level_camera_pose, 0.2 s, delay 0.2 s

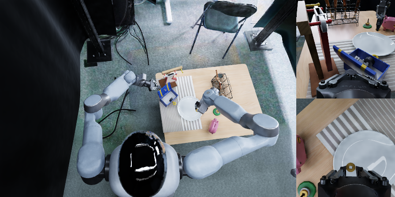R 387 1319 344, 0 100 0, -83 0 55, 23. L 121 1303 508, 82 57 -5, -6 0 -100, 0. Camera 1393, 1 95 31, 100 -1 0
R597830336500600500417500555023 L530826377582557495494500400000

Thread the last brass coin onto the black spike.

R610827336500600500417500556010
